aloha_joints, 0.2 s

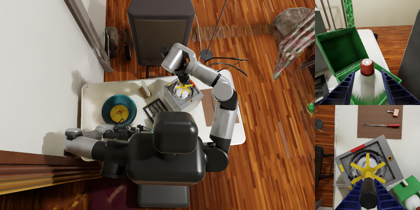R joints -119 -39 86 -69 -100 102 45, 438 -125 399, 8 -38 -92, -98 -20 0, 23. L joints -23 71 -79 -103 2 -43 69, 150 74 165, 2 -98 -18, -100 -3 1, 50. Camera -45 28 1403, 31 1 -95, 2 -100 -1
[-0.398, 1.236, -1.385, -1.792, 0.036, -0.752, 1.201, 0.49, -2.071, -0.674, 1.500, -1.207, -1.743, 1.788, 0.783, 0.22]

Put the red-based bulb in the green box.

[-0.394, 1.251, -1.383, -1.787, 0.040, -0.763, 1.203, 0.49, -2.122, -0.681, 1.554, -1.208, -1.790, 1.763, 0.740, 0.00]
